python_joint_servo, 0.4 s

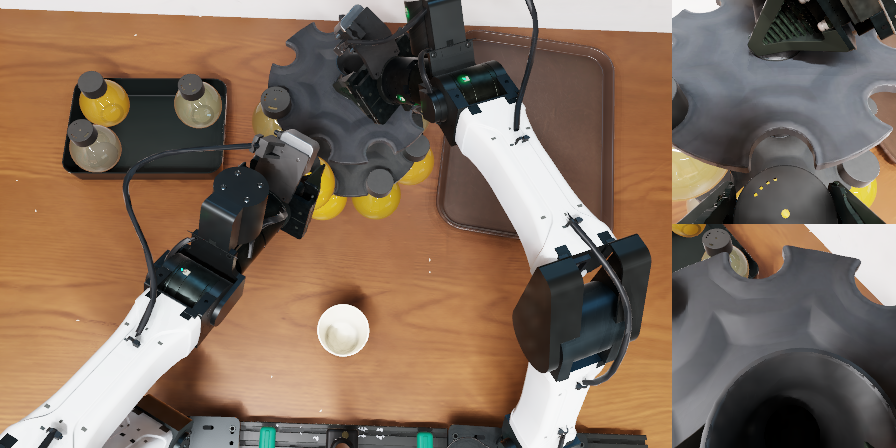R joints 22 116 103 -32 -24 -24, 489 10 231, 45 62 -64, 82 -57 3, 39. L joints -28 71 41 4 1 0, 352 66 232, 81 -42 -41, -47 -88 -1, 42. Camera 37 26 905, 33 0 -94, 3 -100 2
right.servo_j([0.387, 2.025, 1.806, -0.562, -0.422, -0.418])
right.gripper.move(0.039)
left.servo_j([-0.488, 1.231, 0.721, 0.068, 0.013, 0.002])
left.gripper.move(0.042)

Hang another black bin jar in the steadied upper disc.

right.gripper.move(0.033)
left.servo_j([-0.498, 1.223, 0.724, 0.079, -0.002, -0.012])
left.gripper.move(0.036)
